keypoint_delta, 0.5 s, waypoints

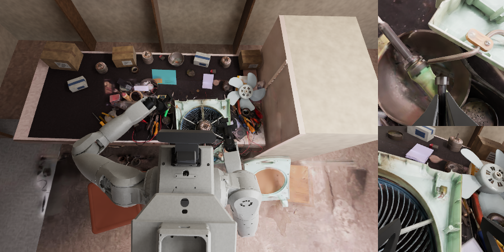R 250 1168 444, 0 35 94, 96 -28 10, 89. L -148 1228 549, 40 88 25, 56 -2 -83, 8. Camera 1304, 1 95 32, 100 -1 0

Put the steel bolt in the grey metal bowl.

R501498501504498501496500500 L493509541487510475476511494
